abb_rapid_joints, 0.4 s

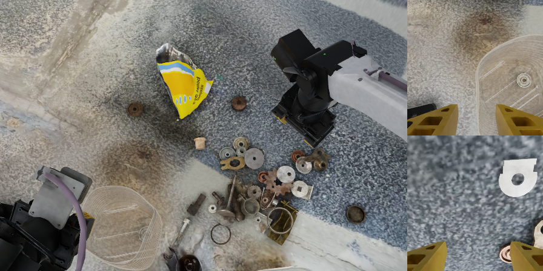R joints 41 120 88 -59 0 75, 292 -142 36, -1 -1 -100, -56 -83 1, 51. L joints -110 73 58 -81 -32 -97, 26 208 165, 53 -9 -84, -23 -97 -4, 30. Camera -50 -17 842, 34 7 -94, 19 -98 0
T_ROB_R: MoveAbsJ [41.2,120.4,88.0,-58.5,0.4,75.2], vmax, fine, tool0;
T_ROB_R: g_MoveTo 50.9;
T_ROB_L: MoveAbsJ [-109.6,72.8,58.2,-81.4,-32.0,-96.9], vmax, fine, tool0;
T_ROB_L: g_MoveTo 30.3;

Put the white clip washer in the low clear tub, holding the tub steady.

T_ROB_R: MoveAbsJ [35.2,117.9,82.9,-55.9,0.5,66.8], vmax, fine, tool0;
T_ROB_R: g_MoveTo 49.8;
T_ROB_L: MoveAbsJ [-109.7,73.5,54.6,-77.8,-31.9,-97.1], vmax, fine, tool0;
T_ROB_L: g_MoveTo 29.6;
